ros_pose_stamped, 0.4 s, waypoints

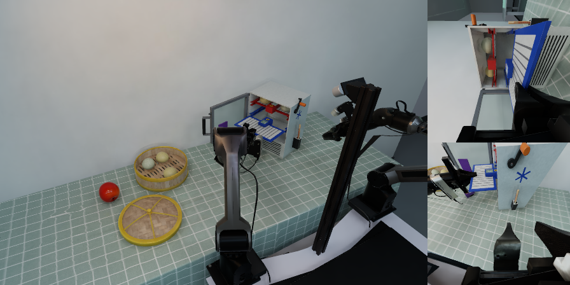R 224 -254 202, 72 19 -66, 26 -96 0, 52. L 427 -42 151, 49 -87 0, 0 0 -100, 5. Camera -441 580 841, 73 -37 -58, -45 -89 0
right_pose: {position: {x: 0.2237, y: -0.2544, z: 0.2019}, orientation: {x: -0.904, y: -0.122, z: -0.407, w: 0.052}}
right_gripper: {position: 0.0516}
left_pose: {position: {x: 0.4268, y: -0.0425, z: 0.1509}, orientation: {x: -0.179, y: 0.685, z: -0.683, w: 0.180}}
left_gripper: {position: 0.0049}

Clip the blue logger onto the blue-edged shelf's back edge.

right_gripper: {position: 0.0521}
left_pose: {position: {x: 0.4311, y: -0.0534, z: 0.1524}, orientation: {x: -0.184, y: 0.691, z: -0.676, w: 0.180}}
left_gripper: {position: 0.0000}
